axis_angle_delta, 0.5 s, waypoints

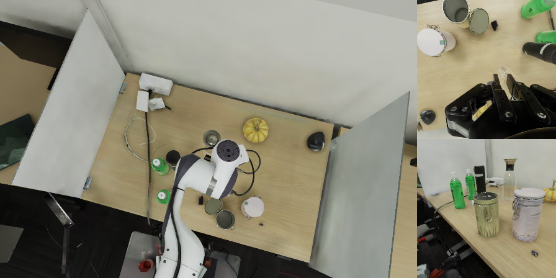R 522 -86 363, -1 4 -100, 25 97 4, 20. Camera 318 -93 1571, 25 6 -97, 21 -98 0

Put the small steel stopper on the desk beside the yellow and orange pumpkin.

position: 13.3 4.9 -2.3; rotation: -0.92 -0.06 -0.39 2.4; gripper: 2.1
